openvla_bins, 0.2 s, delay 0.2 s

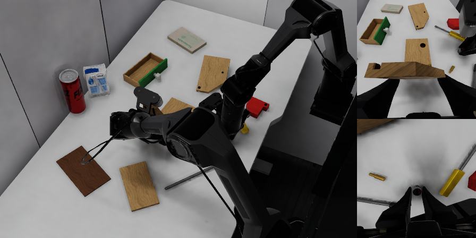R 140 58 1261, -3 60 80, 74 -52 42, 20. L -60 22 1228, 34 3 94, 86 39 -33, 88. Camera 1023, 0 -64 -77

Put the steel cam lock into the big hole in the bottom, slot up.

128 127 126 128 128 128 34 128 128 128 128 128 128 208
